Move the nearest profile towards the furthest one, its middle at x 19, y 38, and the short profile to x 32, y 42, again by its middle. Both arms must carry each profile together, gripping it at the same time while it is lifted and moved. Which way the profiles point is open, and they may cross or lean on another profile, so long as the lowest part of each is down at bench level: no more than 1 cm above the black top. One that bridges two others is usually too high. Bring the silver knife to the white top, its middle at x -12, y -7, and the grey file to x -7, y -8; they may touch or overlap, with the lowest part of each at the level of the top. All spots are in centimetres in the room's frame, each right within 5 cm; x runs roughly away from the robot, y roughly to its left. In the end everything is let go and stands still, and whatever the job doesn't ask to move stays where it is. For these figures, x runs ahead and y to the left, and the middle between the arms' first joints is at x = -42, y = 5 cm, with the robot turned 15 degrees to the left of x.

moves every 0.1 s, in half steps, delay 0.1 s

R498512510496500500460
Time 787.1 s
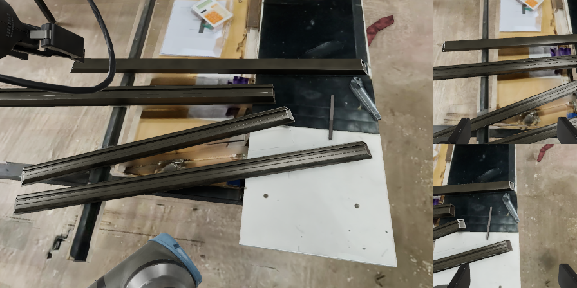C562 R585583316505586552599501487087 L432586336506587549599500488087

R494524520492502502460
R488554541487502501460
R484570556486502502464
R479596574484502503480
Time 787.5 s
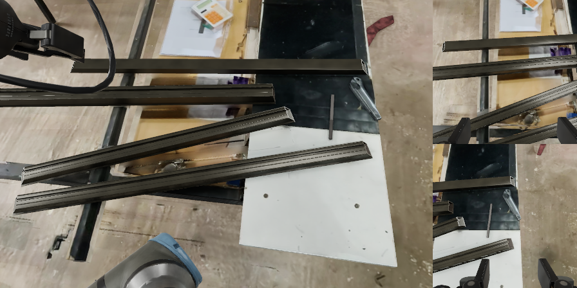C562 R583588321505588547599501486049 L432586336506587549599500488087

R476606582484502503486
R475614584482504504500
R477614583479504503500
R476616582479504503500
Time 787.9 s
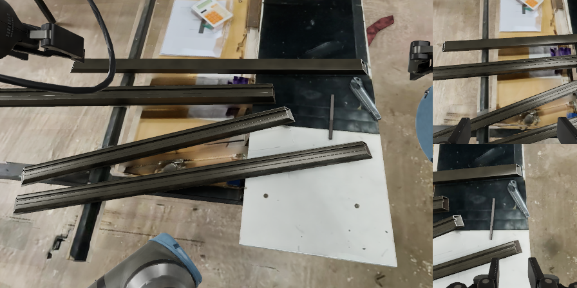C562 R579608336504593537599502484032 L432586336506587549599500488087

R478614581479502503500
R478616576479502503500
R478618576479502503500
R480620571479504503500
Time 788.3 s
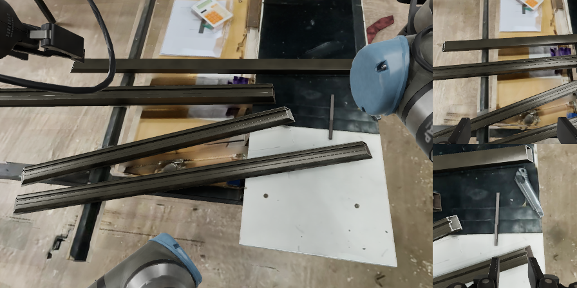C562 R575629350503597524598501483032 L432586336506587549599500488087

R481622568480504505500
R482626561482504504500
R483630559482502504500
R488620545483502501500
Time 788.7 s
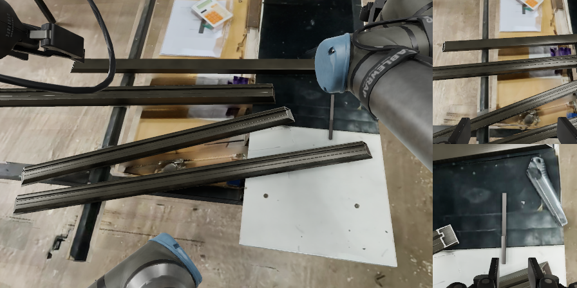C562 R571652362501599512598501480032 L432586336506587549599500488087

R491612533484502503500
R495582518487502501500
R498560510488502503500
R499526503494502501500
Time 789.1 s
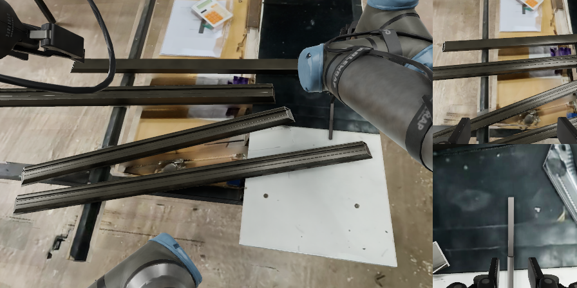C562 R570671367500600502598500479032 L432586336506587549599500488087

R500512500
hold
hold
hold
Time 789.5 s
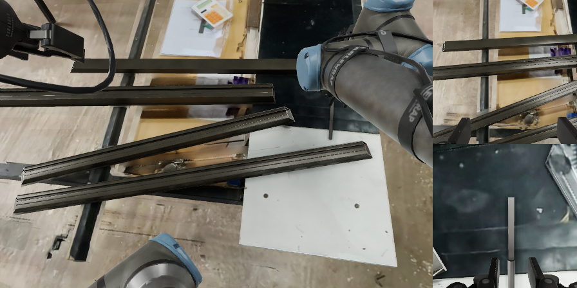C562 R570673368500600500598500479032 L432586336506587549599500488087

R499518498
R497536495
R497562495
R498574496
R499564498
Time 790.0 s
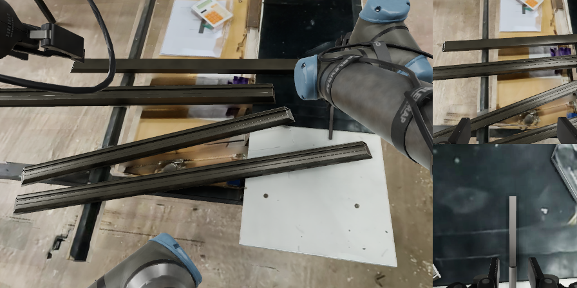C562 R569680367500600500598500479032 L432586336506587549599500488087

R499542498
R499518498
R501508497
R501502497500502500467
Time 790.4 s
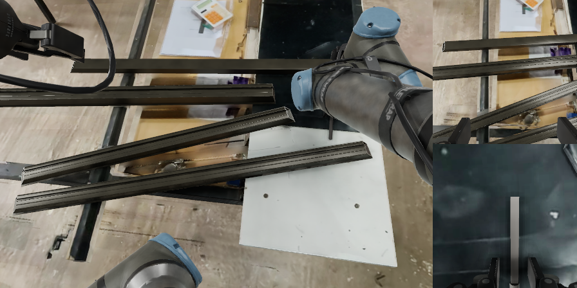C562 R569687367500600500598500479032 L432586336506587549599500488087

R500502500500502500467
R500500500500502500468
R500500500500500500485
R500500500500500500492
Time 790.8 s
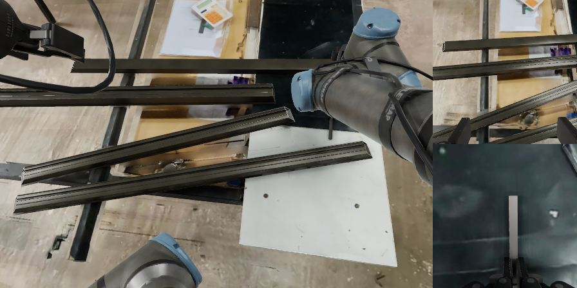C562 R569687367500600500597500478007 L432586336506587549599500488087

R500500500500500500492
R500500500500500500492
hold
R500482500
R500464500
R498436492500480500492
R497426484500460500492
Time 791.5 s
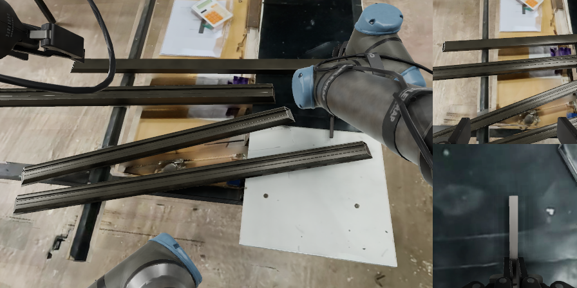C562 R569683366500600500598500479007 L432586336506587549599500488087

R491432447500436500492
R487450415500428500492
R483470387500416500492
R482482380500412500492
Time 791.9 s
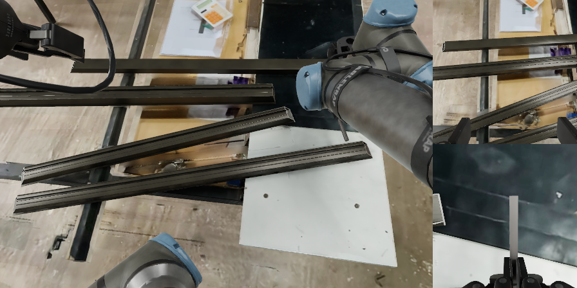C562 R568672356500600500598500517007 L432586336506587549599500488087

R481492377500406500492
R481496377502406499492
R481498379502404499492
R482500376500406500492
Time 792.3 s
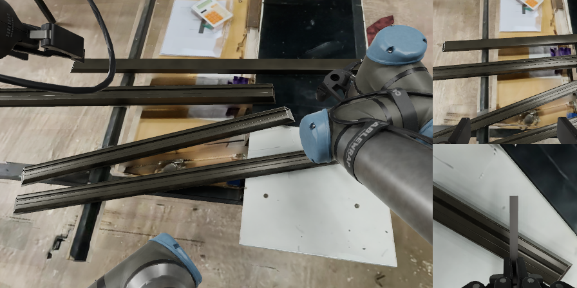C562 R564671333500600500572500570008 L432586336506587549599500488087

R483508378500412500492
R482514376500420500492
R484530393500432500492
R485540410500440500492
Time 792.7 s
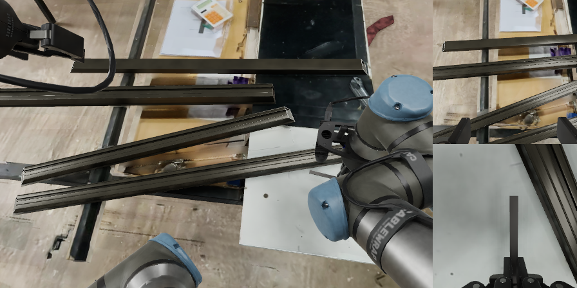C562 R561672311500600500525500597008 L432586336506587549599500488087

R493560451500464500492
R496570478500484500492
R501560497
R501540497
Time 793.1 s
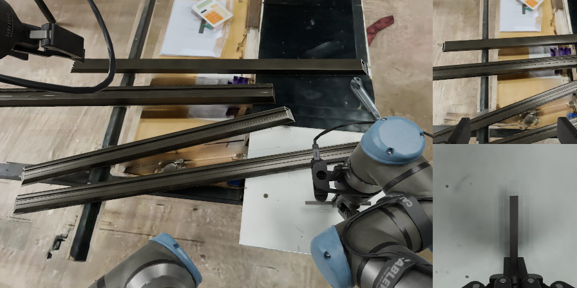C562 R559683302500600500504500600008 L432586336506587549599500488087

R500516500
R501508497
hold
hold
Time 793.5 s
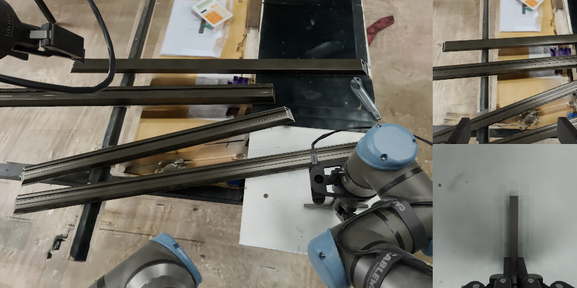C562 R559686302500600500504500600008 L432586336506587549599500488087

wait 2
R500500500500500500514
R500500500500500500514
R500500500500502500514
hold
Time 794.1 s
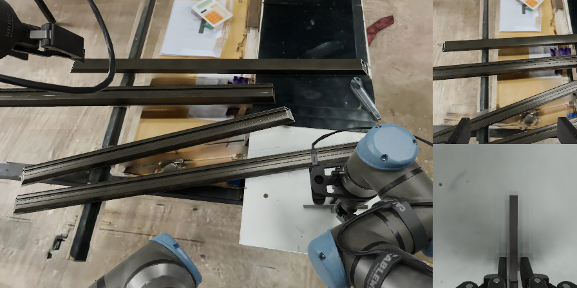C562 R559686301500600500504500600019 L432586336506587549599500488087

R500484500
R500468500
R501442506500510500532
R502428510500520500532
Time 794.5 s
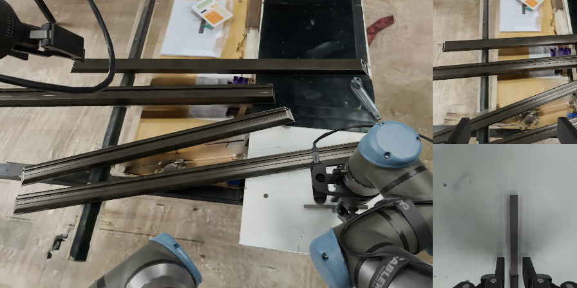C562 R560683301500600500505500600022 L432586336506587549599500488087

R518432544500532500530
R532446575501536502517
R549470612500542500500
R553482621500546500500
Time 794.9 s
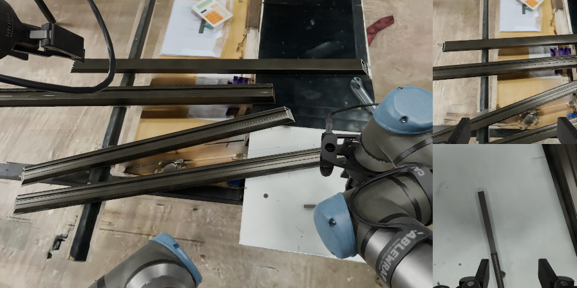C562 R564671313500600500528500596053 L432586336506587549599500488087

R558496632500550500500
R558502632500552500500
R558506632500552500500
R558506632500554500500
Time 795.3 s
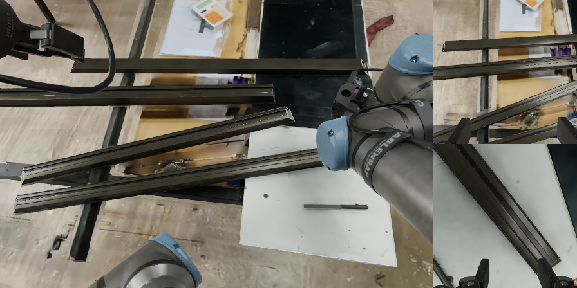C562 R574671334500600500553500585053 L432586336506587549599500488087

R558506632500554500500
R558508632500554500500
R558508632500550500500
R559508629500548500500
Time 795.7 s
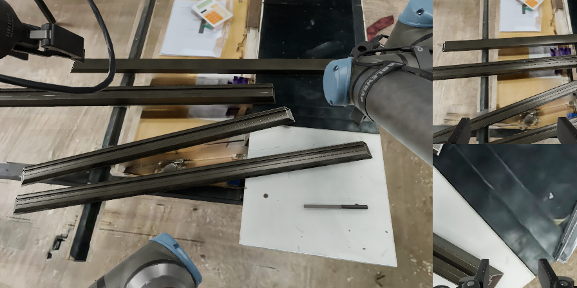C562 R584672358500600500579500562053 L432586336506587549599500488087

R554506616500544500500
R548506604500542500500
R533504571500536500500
R523504549498532501500
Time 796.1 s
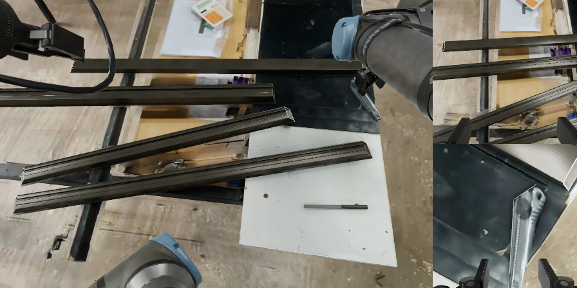C562 R593673379500600500593499538053 L432586336506587549599500488087

R509502520498518501500
R507502510500508500500
hold
hold
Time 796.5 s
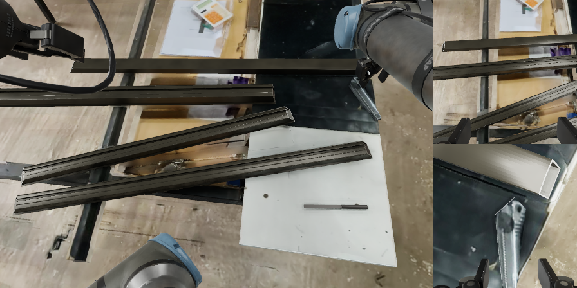C562 R595673383500600500596500528053 L432586336506587549599500488087

hold
hold
R500518496
R498536490
R498562490
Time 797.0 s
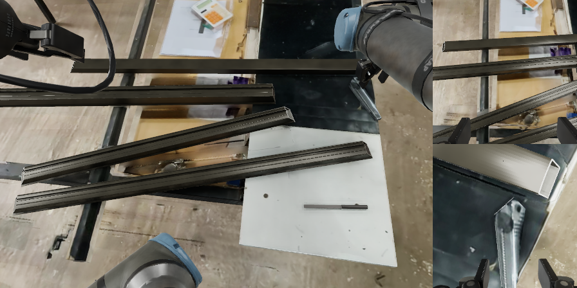C562 R595675383500600500596499527053 L432586336506587549599500488087

R497574493
R497564497
R497544499
R498520501
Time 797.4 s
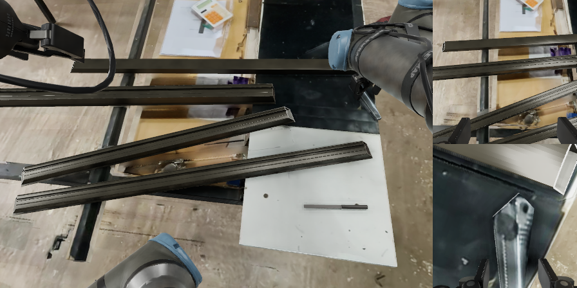C562 R595685382500600500596499527053 L432586336506587549599500488087

R497512499
R497504499498500501464
R497504499498500501464
R498502501498500501466
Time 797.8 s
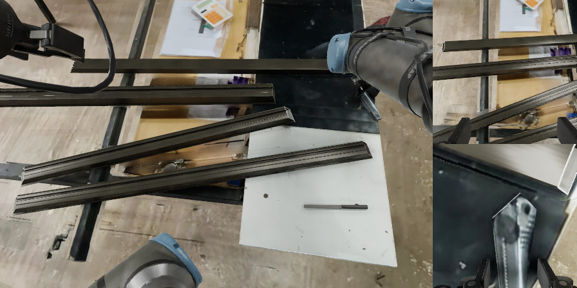C562 R595687382500600500596500527043 L432586336506587549599500488087

R500502500500500500483
R500502500500500500484
R500502500500500500484
R500502500500500500484
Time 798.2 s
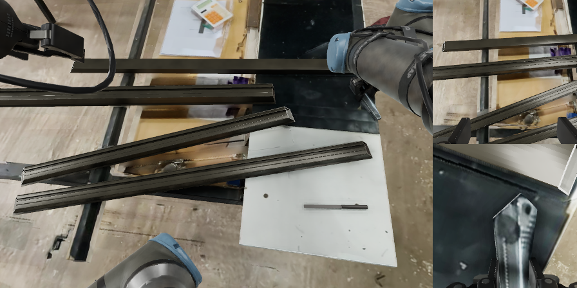C562 R595687382500600500596500527032 L432586336506587549599500488087

hold
R500484500 L492508497497490497482
R499466498 L486516493496478495482
R497440493500490500490 L470536487492468493483
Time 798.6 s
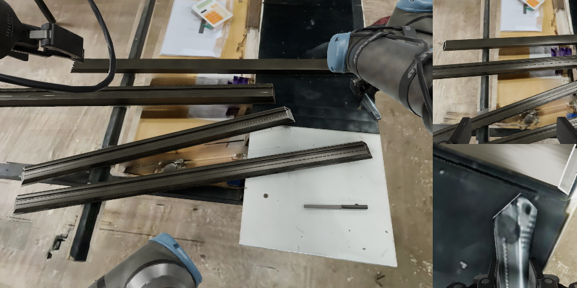C562 R595686382500600500596500527032 L431587336505587548600499491078

R492426488500480500490 L461550483492464493500
R475432450500466500490 L444568475491460489500
R459444415500462500490 L438576471491456489500
R445468380500456500490 L430586468488452488500
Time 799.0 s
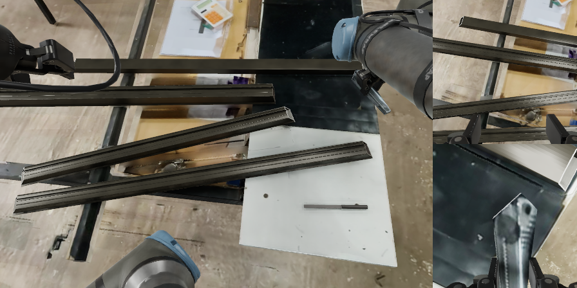C562 R592674376500600500592500540032 L423597332499590544599493515069

R441478373500454500490 L430588468489450490500
R438494366500450500490 L430590468488446488500
R438496366500448500490 L430590468488444488500
R438500366501448502490 L433592469487442486500
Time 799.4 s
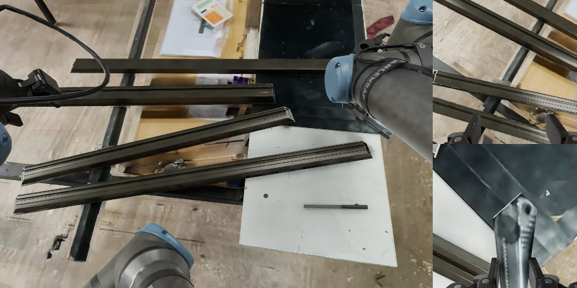C562 R582671352500600499576500565032 L411613326493593536588489546069

R440498365501446502490 L433594469487444486500
R440500365500446500490 L437596469487442486500
R438498366500446500490 L438596471485442487500
R438500366500450500490 L441598472485442487500
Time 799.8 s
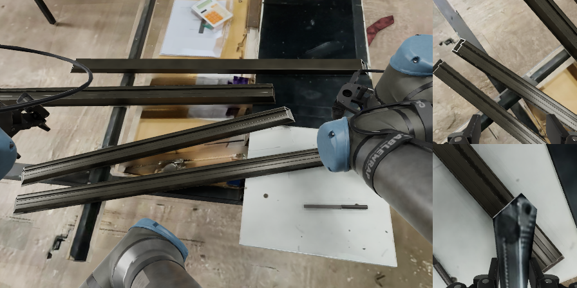C562 R571671327500600500549500587032 L399630321490596525564487576069

R438502366500452500490 L441598472487444486500
R439508367500456500490 L446602474487446486500
R441514367500458500490 L451604474487448486500
R450532387500464500490 L457606478488450488500
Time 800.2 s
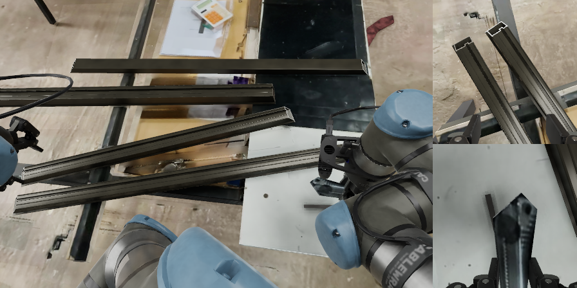C562 R560671302500600500522500598032 L388648316492599513532491594069

R458546409500468500490 L461604478491452489500
R477564451500482500490 L474594486491456489500
R490570478500492500490 L482582490491460489500
R499558498 L491560495491466491500
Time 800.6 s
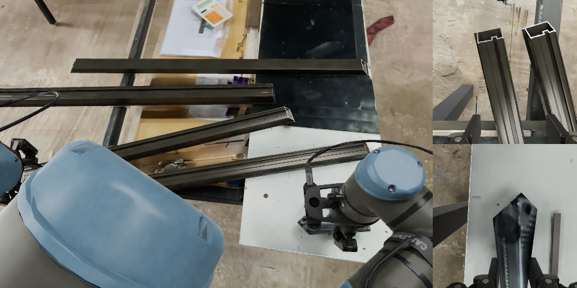C562 R553680288500600500505500600032 L382666313496600505503496600069

R499538498 L497544497492470493500
R500516500 L499520498496482495500
R500508500 L500508500497492499500
hold
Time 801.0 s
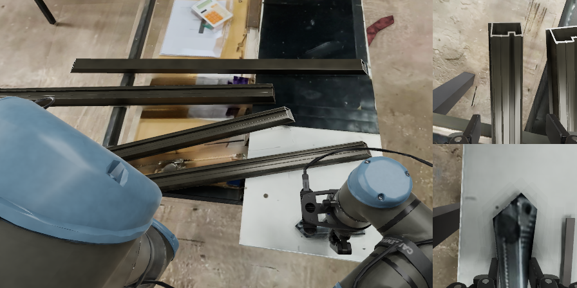C562 R553687288500600500505500600032 L381673312500600500486500599069

hold
hold
hold
R500500500500500500514
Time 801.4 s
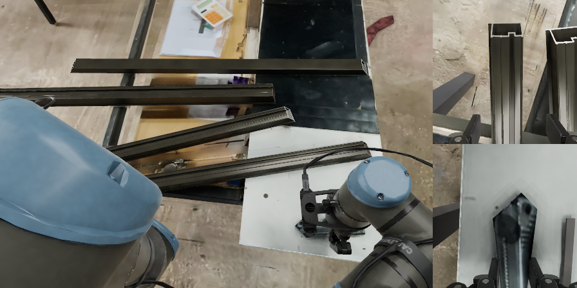C562 R553687288500600500505500600032 L381673312500600500486500599069

R500500500500500500514
R500498500500500500514
R500498500500500500506
R500484500
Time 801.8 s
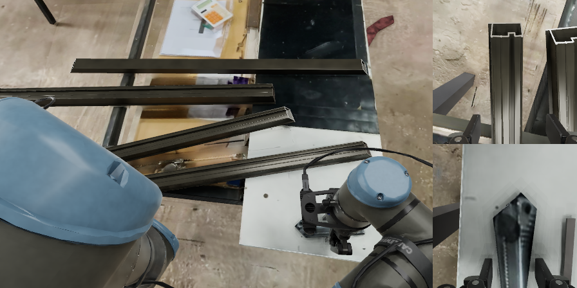C562 R553687288500600500505500600046 L381673312500600500486500599069

R498468501
R498442505500498500523
R497428508500494500523
R491432542501492502522
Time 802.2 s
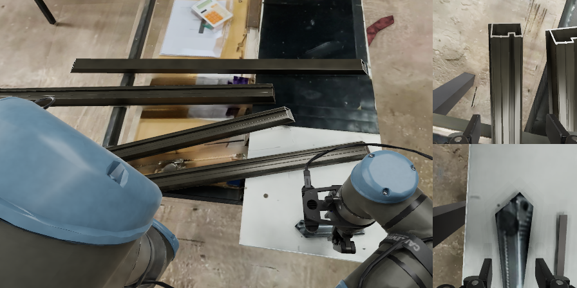C562 R553680288500600500504500600054 L381673312500600500486500599069

R484448571501490502508
R478472609500490500500
R472486625500488500500
R471500639500488500500
